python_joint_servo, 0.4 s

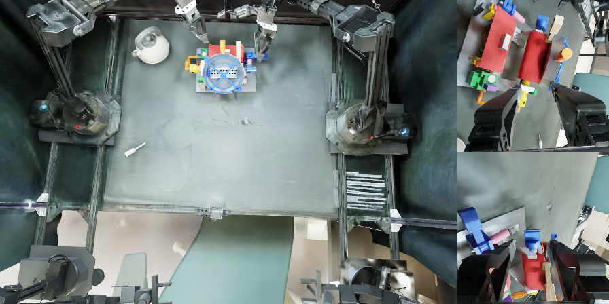R joints -51 30 -7 40 94 -53, 215 -115 119, -69 24 -68, -71 -2 71, 47. L joints 51 21 -5 -47 79 26, 236 69 173, -48 -55 -69, -62 -34 70, 39. Camera -291 -28 1016, 18 0 -98, 4 -100 0
right.servo_j([-0.889, 0.520, -0.120, 0.694, 1.649, -0.920])
right.gripper.move(0.047)
left.servo_j([0.885, 0.365, -0.085, -0.820, 1.381, 0.453])
left.gripper.move(0.039)

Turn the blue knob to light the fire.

right.servo_j([-0.877, 0.537, -0.142, 0.692, 1.656, -0.917])
right.gripper.move(0.048)
left.servo_j([0.930, 0.421, -0.105, -0.949, 1.404, 0.398])
